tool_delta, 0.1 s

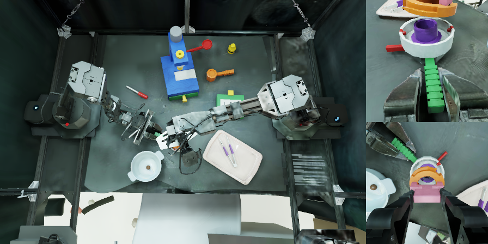R -10 862 179, 0 100 1, 92 0 40, 37. L -71 967 208, 90 25 -37, -38 0 -93, 16. Camera 983, 1 96 27, 100 -1 0

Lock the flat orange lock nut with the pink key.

R503501506499500500463 L500500500500500500484
